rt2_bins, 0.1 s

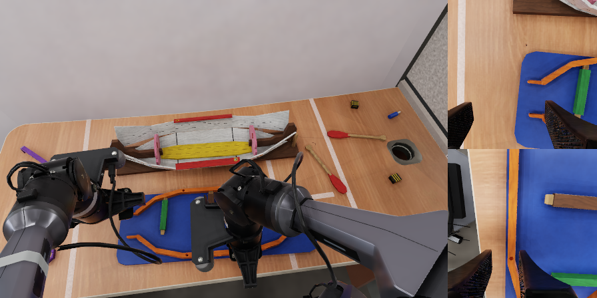R 141 -50 51, -2 -1 -100, 100 -4 -2, 26. L 228 201 88, 24 5 -97, 7 -100 -4, 69. Camera -31 6 646, 56 -7 -83, -12 -99 0

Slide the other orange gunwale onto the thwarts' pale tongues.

0 128 129 123 129 127 127 192 128 128 128 128 128 128 76
